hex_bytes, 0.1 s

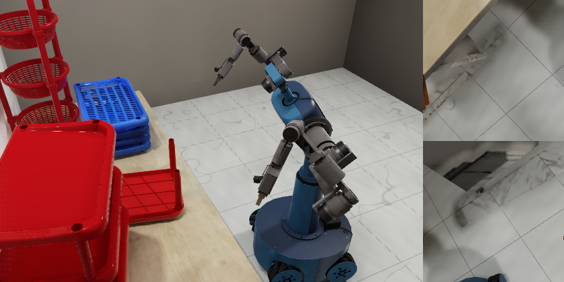R 28 1029 2109, -55 83 -11, 15 23 96, 68. L 190 1039 1135, -30 95 -7, 35 18 92, 68. Base. Camera 1232, 0 56 83, 100 0 0

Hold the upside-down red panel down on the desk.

80080080080080080000080080080080080080000082E82E7EC
